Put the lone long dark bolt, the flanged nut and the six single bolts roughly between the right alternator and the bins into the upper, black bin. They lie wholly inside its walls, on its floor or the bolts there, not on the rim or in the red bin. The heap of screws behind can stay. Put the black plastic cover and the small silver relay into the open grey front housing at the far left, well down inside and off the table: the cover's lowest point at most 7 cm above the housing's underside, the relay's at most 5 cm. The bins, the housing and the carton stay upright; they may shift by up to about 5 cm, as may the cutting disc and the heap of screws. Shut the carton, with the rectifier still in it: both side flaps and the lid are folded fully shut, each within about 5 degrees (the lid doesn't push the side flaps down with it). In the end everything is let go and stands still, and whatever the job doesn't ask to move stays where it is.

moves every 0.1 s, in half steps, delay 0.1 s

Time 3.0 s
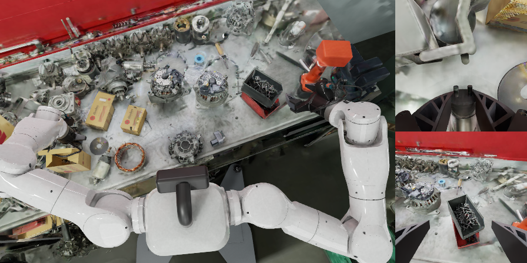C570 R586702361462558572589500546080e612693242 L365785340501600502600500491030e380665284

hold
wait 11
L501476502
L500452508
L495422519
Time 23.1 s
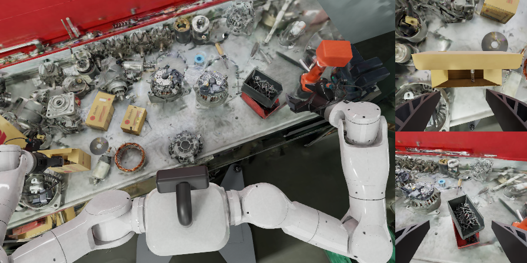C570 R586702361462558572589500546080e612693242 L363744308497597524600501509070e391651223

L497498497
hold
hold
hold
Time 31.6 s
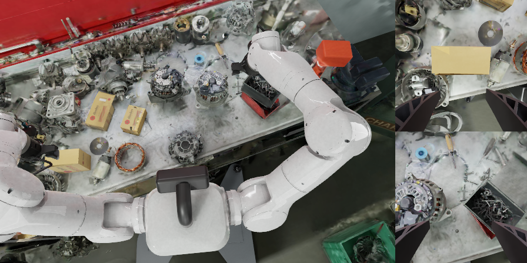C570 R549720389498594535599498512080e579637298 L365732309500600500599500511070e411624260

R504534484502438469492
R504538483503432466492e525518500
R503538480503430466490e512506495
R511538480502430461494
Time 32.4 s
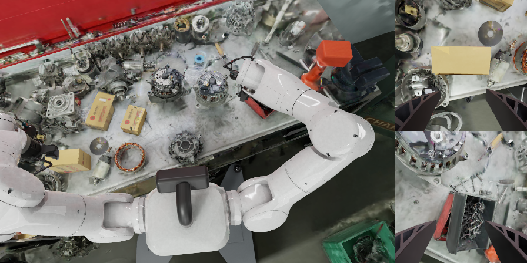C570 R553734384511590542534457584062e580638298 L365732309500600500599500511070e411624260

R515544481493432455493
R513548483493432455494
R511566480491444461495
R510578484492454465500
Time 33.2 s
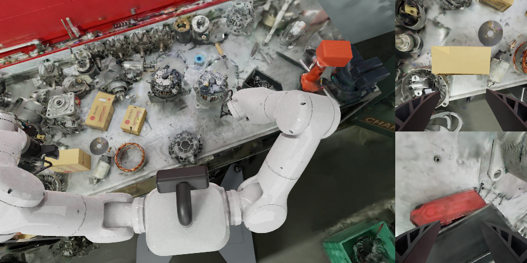C570 R557760380523584548448468580052e563639312 L365732309500600500599500511070e411624260

R509588506495484488500e462556560
R513582522498490493500e470560554
R518570527
R515560529
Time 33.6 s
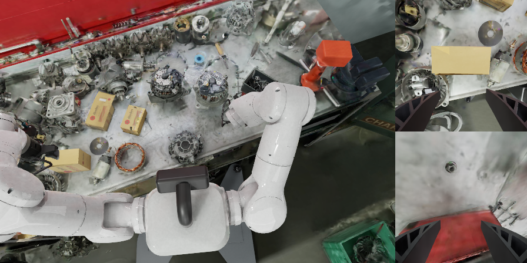C570 R559777382524584549439474575052e557650323 L365732309500600500599500511070e411624260

R519532521
R524510512
R525500506
R525500506
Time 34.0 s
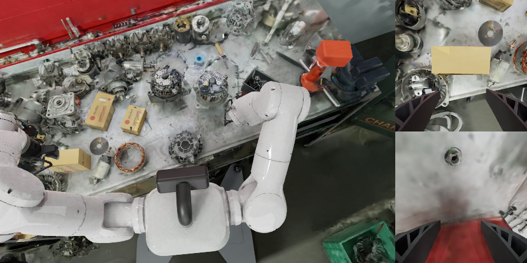C570 R562783386524584549438475574052e557656327 L365732309500600500599500511070e411624260

R527500507
R531498508
R531498508
R529498507
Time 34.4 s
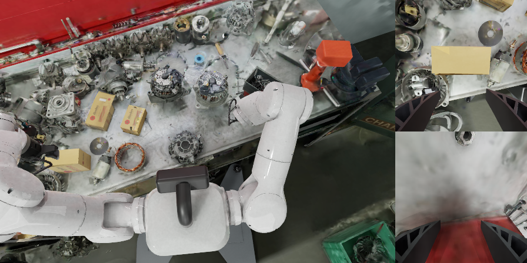C570 R567783387524584548438475574052e559656326 L365732309500600500599500511070e411624260

R531496508
R529498507
R531498508
R531498508
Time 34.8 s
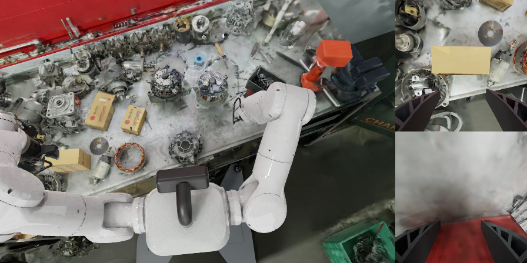C570 R571783388524584549438475574052e561656326 L365732309500600500599500511070e411624260

R516484496
R500470485
R483460477
R478456472e482456475
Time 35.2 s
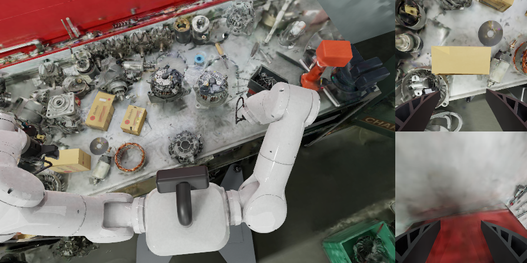C570 R573779386524584549438475574052e561653324 L365732309500600500599500511070e411624260

R480458474e482458475
R483464477
R491480485
R497494495
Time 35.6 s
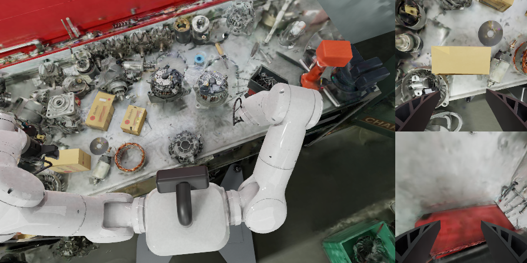C570 R570772382524584549438475574052e559646319 L365732309500600500599500511070e411624260

hold
hold
R482502491487482501493
R461504482473464499493
R451500481465448499488
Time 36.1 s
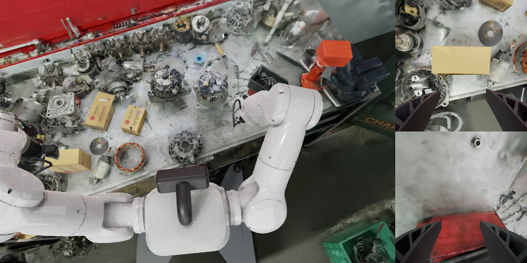C570 R566772379520587545432479570048e558644318 L365732309500600500599500511070e411624260

R441500479461440500491
R444500477459440500486
R441502479459438500490
R447502482465446499489
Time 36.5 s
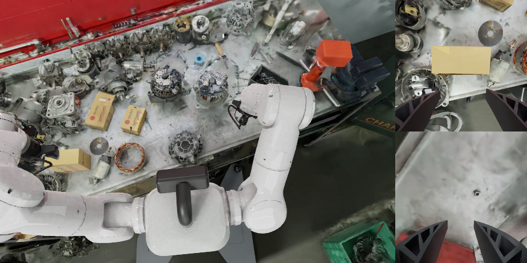C570 R555773373504598521408496538032e553642318 L365732309500600500599500511070e411624260

R450502485471454501493
R470502495483474502500
R489500503496492501500
hold
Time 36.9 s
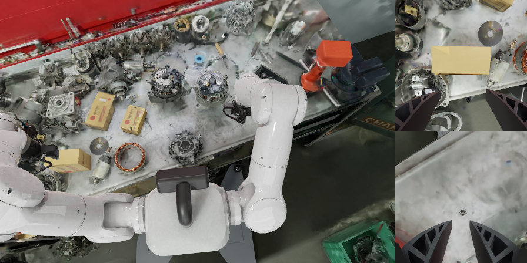C570 R547774371501600504401500514024e550645320 L365732309500600500599500511070e411624260

hold
hold
hold
hold
hold
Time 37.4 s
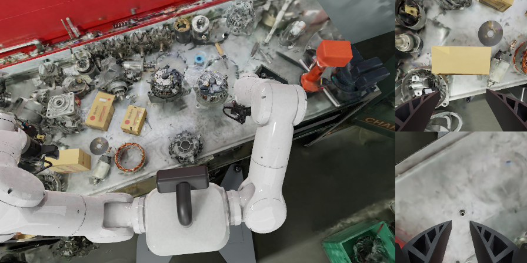C570 R547774371501600504401500513024e550645320 L365732309500600500599500511070e411624260

hold
R498518501
R496536501
R496550499
R496554501
R498546501
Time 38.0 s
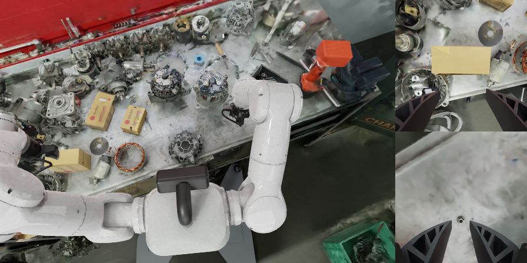C570 R546780371501600504401500513024e549649323 L365732309500600500599500511070e411624260

R500534502
R500518502
R500510500
R500504502502500500476
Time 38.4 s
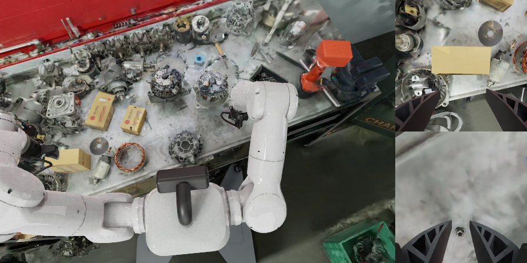C570 R546787371501600504401500513024e549654327 L365732309500600500599500511070e411624260

R501502502502500500476
R502500500500502500488
R502500499500502500488
R502500499500500500488
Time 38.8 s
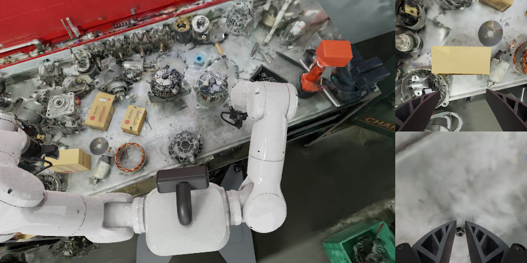C570 R546787371501600504401500513012e549654327 L365732309500600500599500511070e411624260

R502490499
R502478499
R502456499
R503442497
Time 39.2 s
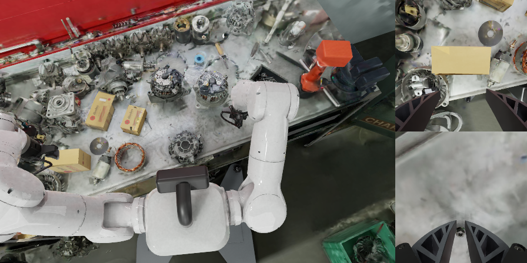C570 R546784371500600504401500513012e549652325 L365732309500600500599500511070e411624260

R502442499
R502452499
R502474499
R502492500
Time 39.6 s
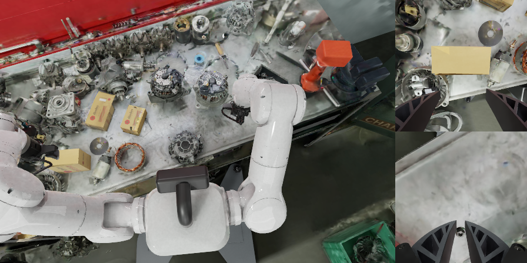C570 R546774371500600505401500513012e549645320 L365732309500600500599500511070e411624260

hold
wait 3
R504468501500504500490
R504438501502506500490
R513402520504510501490
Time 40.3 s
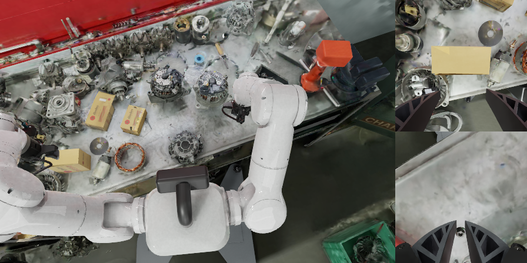C570 R546770370500600504401500515012e550643318 L365732309500600500599500511070e411624260

R524384529503512503490
R544386563507518504490
R559402577507522504490
R574428591505524503490
